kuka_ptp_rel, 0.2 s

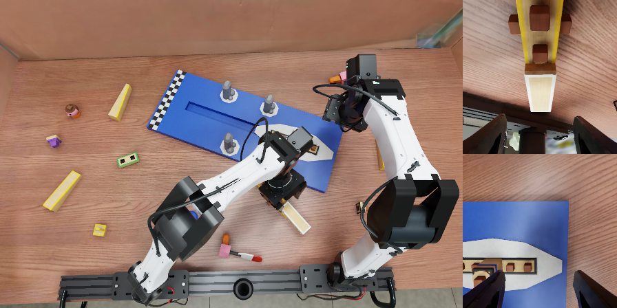R joints -3 106 91 -60 4 20, 410 -279 161, 26 -9 -96, -40 -92 -2, 57. L joints -51 123 99 -66 28 -88, 196 -124 99, -36 -29 -89, 59 -80 2, 57. Camera 32 32 909, 36 -1 -93, -4 -100 0

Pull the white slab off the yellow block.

R: PTP_REL {A1 0.09, A2 -0.07, A3 -0.22, A4 0.28, A5 0.49, A6 0.01}
R: GRIP(57.0)
L: PTP_REL {A1 0.14, A2 -0.13, A3 -0.19, A4 0.25, A5 0.20, A6 0.13}
L: GRIP(57.8)
